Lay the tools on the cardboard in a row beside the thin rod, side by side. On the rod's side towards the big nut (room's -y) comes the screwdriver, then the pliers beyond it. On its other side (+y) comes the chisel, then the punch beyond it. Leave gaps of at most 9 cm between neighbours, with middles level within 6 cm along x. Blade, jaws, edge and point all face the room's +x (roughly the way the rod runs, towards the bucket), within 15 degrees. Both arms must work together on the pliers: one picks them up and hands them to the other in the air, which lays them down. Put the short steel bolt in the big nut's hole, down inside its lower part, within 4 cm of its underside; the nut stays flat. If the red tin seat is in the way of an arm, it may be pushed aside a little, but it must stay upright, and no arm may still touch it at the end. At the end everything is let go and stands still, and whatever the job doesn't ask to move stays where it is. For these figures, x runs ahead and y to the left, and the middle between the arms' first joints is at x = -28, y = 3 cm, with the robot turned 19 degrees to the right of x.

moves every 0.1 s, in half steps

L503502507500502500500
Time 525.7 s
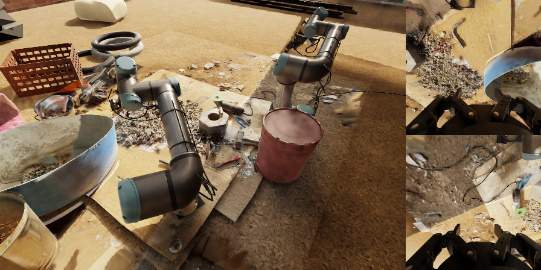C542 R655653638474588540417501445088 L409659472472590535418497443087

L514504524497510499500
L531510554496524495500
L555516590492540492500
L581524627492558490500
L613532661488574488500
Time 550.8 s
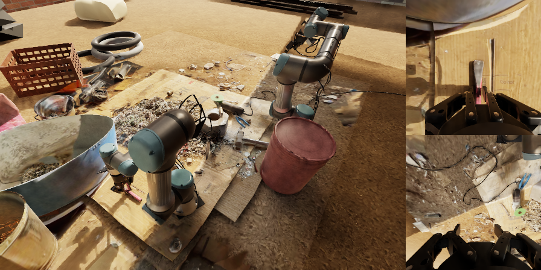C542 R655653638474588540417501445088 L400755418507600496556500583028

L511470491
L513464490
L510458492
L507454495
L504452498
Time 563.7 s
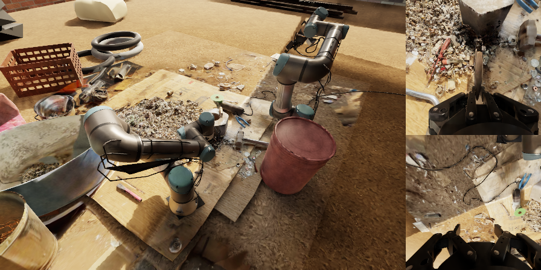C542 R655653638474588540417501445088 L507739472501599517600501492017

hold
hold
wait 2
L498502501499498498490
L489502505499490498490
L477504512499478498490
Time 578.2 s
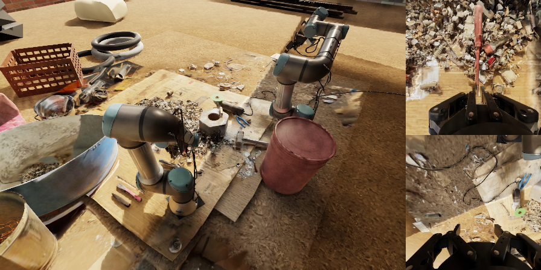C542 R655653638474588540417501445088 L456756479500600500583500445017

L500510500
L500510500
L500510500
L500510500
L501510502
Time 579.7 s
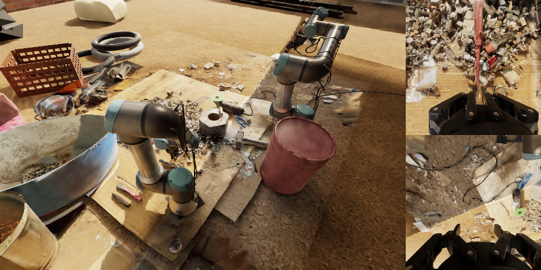C542 R655653638474588540417501445088 L457759479500600500583500445016

L500500500500500500483
hold
L497488499495500504493
L497476497490500506493
L497464497483500511493
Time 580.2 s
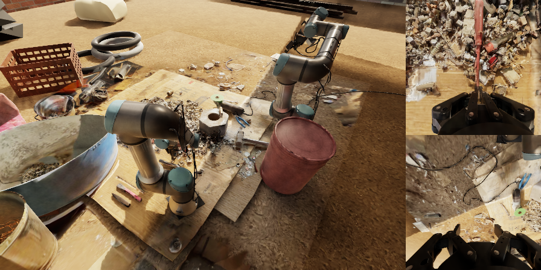C542 R655653638474588540417501445088 L456758479499600498583500445006

L497456497481500512493
L498452496478500516493
L497450497478500516493
L496460495483500511493
L495470493489500509493
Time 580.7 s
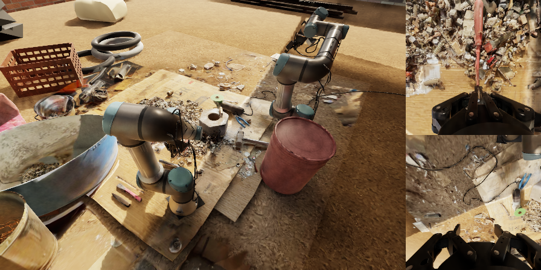C542 R655653638474588540417501445088 L456752478492599487583500445006

L495480493493500505493
L492488492
L492492492
L492496490
L491498489497500503493
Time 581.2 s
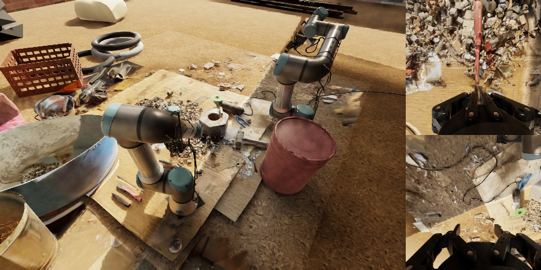C542 R655653638474588540417501445088 L455750477491598485583500445006

L490498487
L490498487
L489500485
L492500486
L491500484
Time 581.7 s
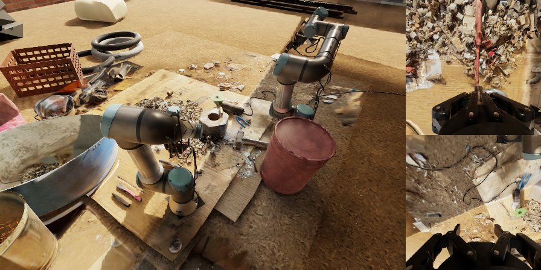C542 R655653638474588540417501445088 L454750476489598484583500445006

L490498487
L490498487498500501493
L490498487
L490500487
L490500487496500502493
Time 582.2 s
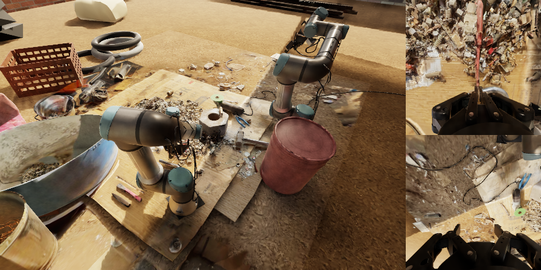C542 R655653638474588540417501445088 L453750474489598484583500445006

L491500489
L493500488
L493498488
L493498488
L492498486
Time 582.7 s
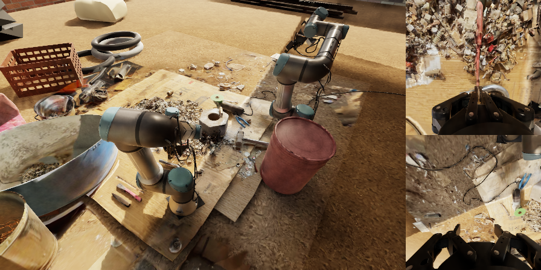C542 R655653638474588540417501445088 L452750473489598483583500445006

L487498479497500503494
L481498471
L477498466495500504494
L472498460493500505493
L470498458493500505493
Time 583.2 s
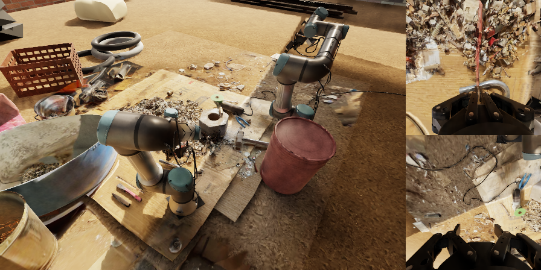C542 R655653638474588540417501445088 L449749469487597481583500445006

L469498457493500503493
L473498461494500502493
L475498461
L475496461496500502494
L474496459
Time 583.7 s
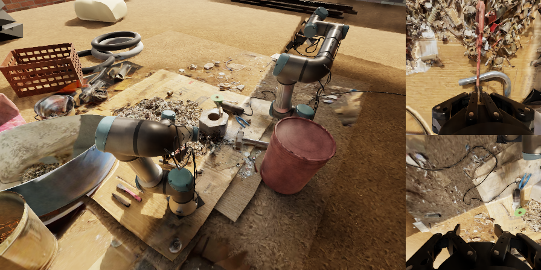C542 R655653638474588540417501445088 L446749463486597478583500445006

L472494458497500503494
L472494458
L472494458497500503494
L477494466
L477494466
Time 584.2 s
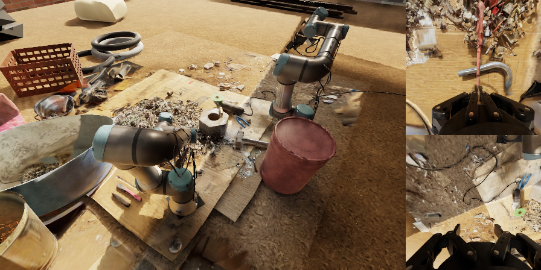C542 R655653638474588540417501445088 L442748457485596477583500444006

L475494465496500502494
L474494463
L472494460
L472494460497500503494
L472494458
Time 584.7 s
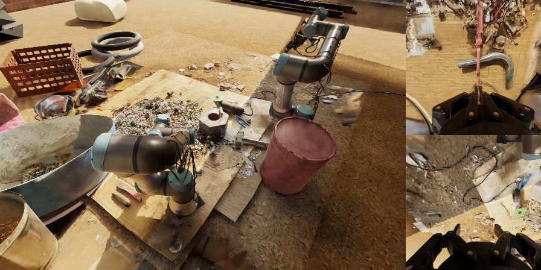C542 R655653638474588540417501445088 L438748452484596476583500444006

L477494466
L477494466496500502494
L477494466
L476494462
L475494461496500502494
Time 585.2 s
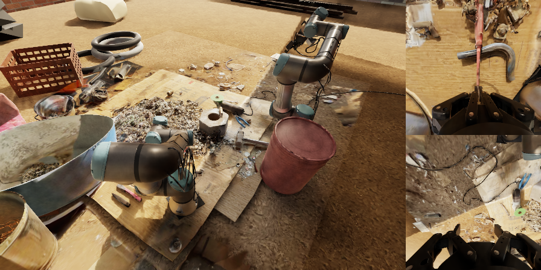C542 R655653638474588540417501445088 L434747446483595474583500444006

L475494461
L476494462
L477496466
L480496467
L481496471
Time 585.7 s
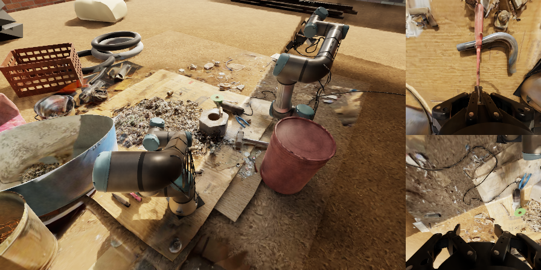C542 R655653638474588540417501445088 L431746441483595473583500444006

L482496473
L484496476
L486496478
L489486483507500497494
L493474488512500493494
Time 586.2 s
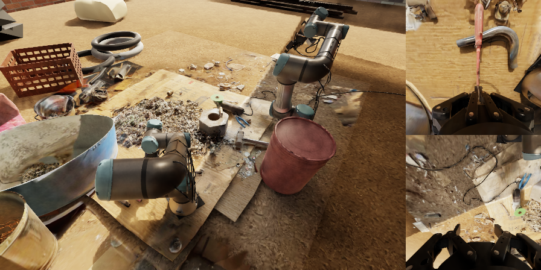C542 R655653638474588540417501445088 L429745438483595474583500444006

L494464492517500489494
L498458494519500488494
L497464499515500489494
L499474498512500493494
L500484500507500497494
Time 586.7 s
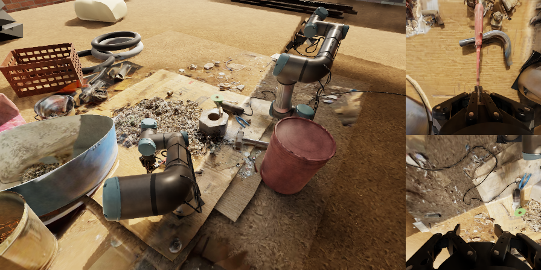C542 R655653638474588540417501445088 L428741437488597481583500444006

L500492500
L500496500
L501496502
L500498500
hold
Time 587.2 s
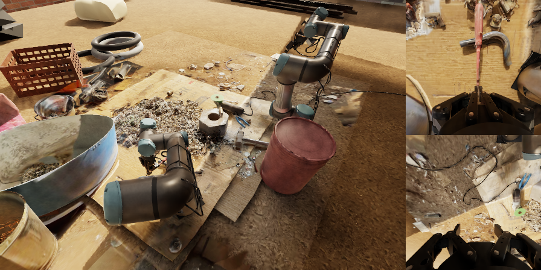C542 R655653638474588540417501445088 L428740436488598483583500444006

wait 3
L499500503
L499500503499502498494
L496500506499508498494
L495502509500514496494
L492502512500520494494
L488502514501526493494
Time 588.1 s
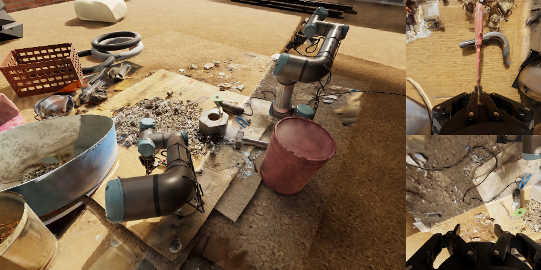C542 R655653638474588540417501445088 L427740438489598483580499440006

L485502517501532491494
L482502520502538490494
L479502522502542490494
L476502525502548490494
L472502527502552490494
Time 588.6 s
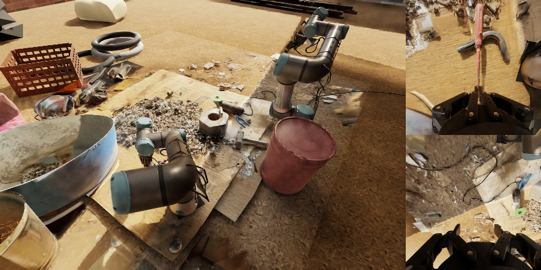C542 R655653638474588540417501445088 L425740441491599486567496426006

L468504528504556490494
L464504528504558490494
L461506527505562491494
L457506527505564491494
L454508526506566493494
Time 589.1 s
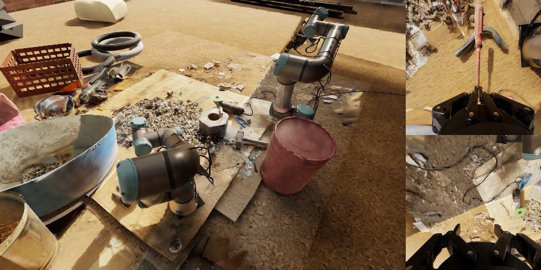C542 R655653638474588540417501445088 L419741445492599491541495409006

L450508525506568493494
L447510524507568495494
L446510522505568496494
L444510521506568498494
L443512519506568500494
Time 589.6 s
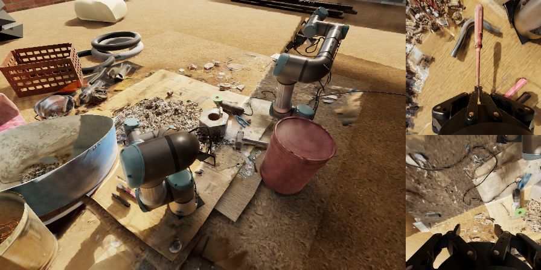C542 R655653638474588540417501445088 L412742448493600497506497400006

L443512515504566500494
L443512513505564502494
L444512510505562502494
L445512508503558503494
L448512506503556503494
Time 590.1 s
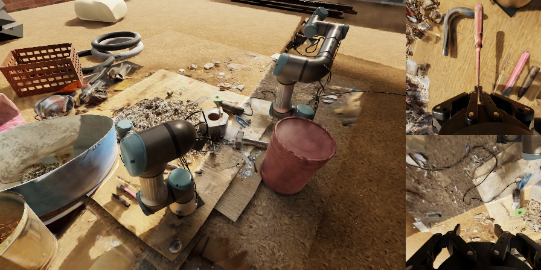C542 R655653638474588540417501445088 L403744450492600502474500404006

L450512504503552503494
L453512502504548505494
L457512501502542506494
L463510500502536506494
L470508500502530504494
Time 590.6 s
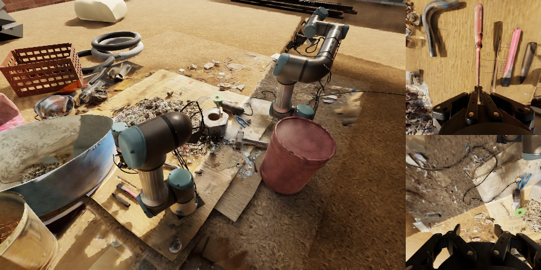C542 R655653638474588540417501445088 L396746451491599505451500413006

L476508499502524504494
L482506499501518502494
L488504498501512502494
L493502499500506500494
hold
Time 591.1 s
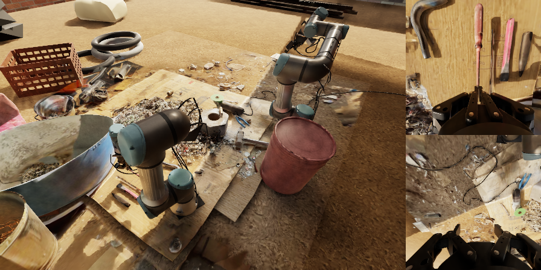C542 R655653638474588540417501445088 L394746451490599507444500417006

hold
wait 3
R498504501
R488514503498502501500
R476530504494502500500
R457550505489504500500
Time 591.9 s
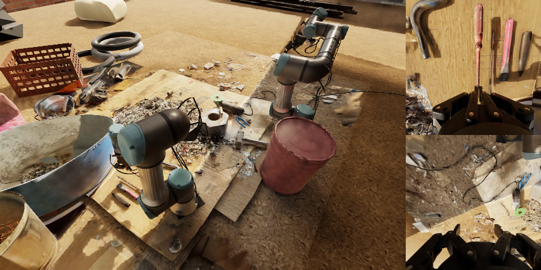C542 R654654638475588539416500445088 L393746451490599507444500417006

R438572507485506500500
R418592506483510501500
R397612502480512500500
R378628494480514498500
R362642486479518496500
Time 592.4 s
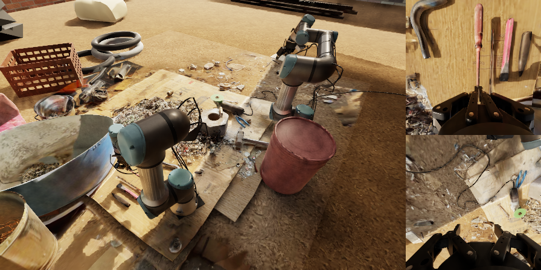C542 R641668639476592533414496449088 L393746451490599507444500417006

R348652473480520493500
R337660457482522492500
R330664441485522491500
R328666425487524490500
R329664407492524490500
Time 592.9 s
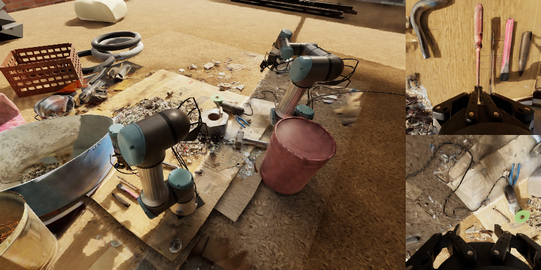C542 R617692633483595526409495460088 L393746451490599507444500417006

R335660391496526491500
R344654376501526491500
R359646364503526492500
R375636357506524493500
R392624355509522496500
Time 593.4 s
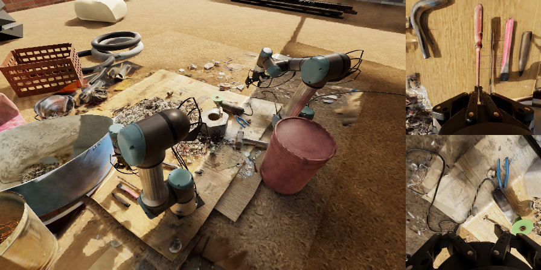C542 R594714615491596527404499472088 L393746451490599507444500417006

R410610358510520498500
R429596365511518500500
R445582378512516502500
R458568394510514502500
R471552415508512503500
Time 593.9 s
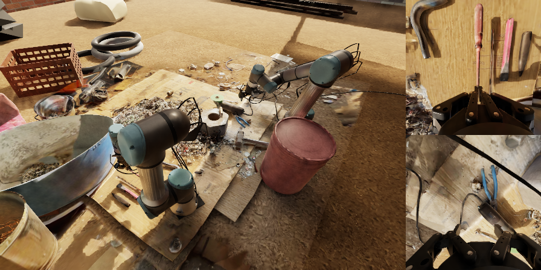C542 R583728596494594533402500481088 L393746451490599507444500417006

R480538437505510502500
R489524459504506500500
R494514476
R497508488
R500504494
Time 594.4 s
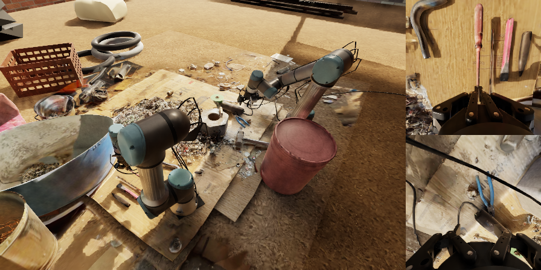C542 R582732590495593535401500484088 L393746451490599507444500417006

R498502496
hold
hold
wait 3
L500512500
L500524500
